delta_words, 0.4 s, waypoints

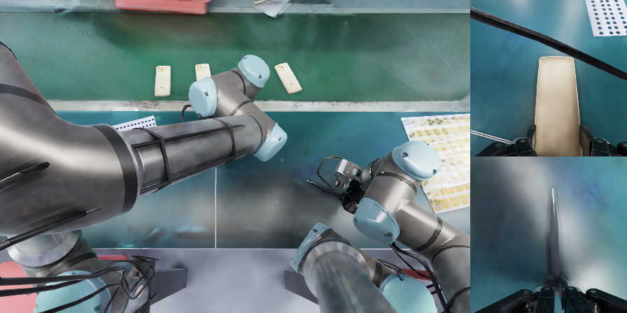R 327 740 181, -3 100 2, 49 0 87, 9. L -80 736 372, -41 91 -11, -26 0 97, 54. Camera 753, 0 92 39, 100 0 0

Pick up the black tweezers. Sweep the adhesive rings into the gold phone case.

R left 3 up 15 away 3 ccw 1 close 9 L right 1 up 19 near 4 cw 1 close 23
